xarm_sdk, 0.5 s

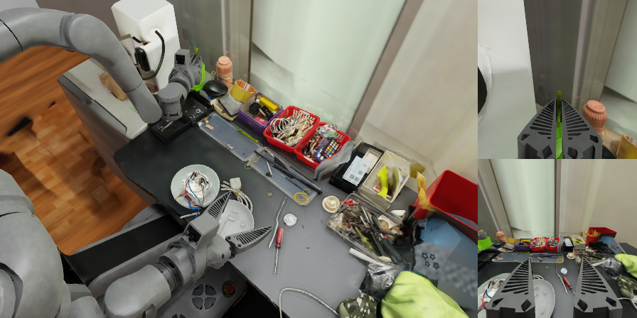R 351 -259 239, 93 2 -37, 2 -100 2, 119. L 716 341 143, 79 56 -26, 58 -81 0, 10. Camera 93 -467 955, 41 38 -83, 69 -72 1
right.set_servo_cartesian([351.5, -258.7, 239.5, 177.2, -68.1, 4.0])
right.set_gripper_position(842)
left.set_servo_cartesian([715.9, 341.1, 143.4, 179.8, -74.7, 35.6])
left.set_gripper_position(67)

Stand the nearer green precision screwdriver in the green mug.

right.set_gripper_position(841)
left.set_servo_cartesian([715.2, 339.5, 122.9, 179.8, -74.4, 35.7])
left.set_gripper_position(0)
